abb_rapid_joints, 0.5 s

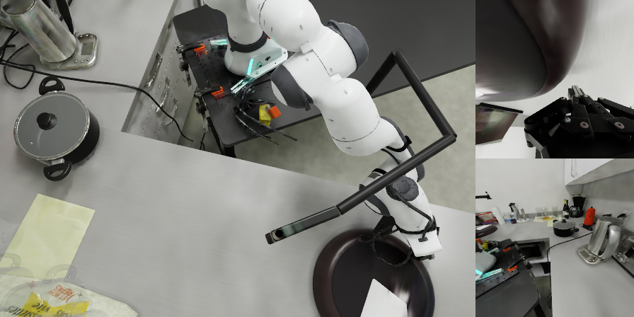R joints 92 75 18 -69 -14 182 -14, 838 248 54, 61 32 -72, -47 88 0, 0. Camera 639 -290 1005, -30 13 -95, 38 92 0
MoveAbsJ [91.6,74.7,18.1,-69.2,-13.8,182.3,-13.6], vmax, fine, tool0;
g_MoveTo 0.0;

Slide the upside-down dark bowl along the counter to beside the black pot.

MoveAbsJ [95.4,91.5,20.1,-38.3,-12.0,169.8,-16.1], vmax, fine, tool0;
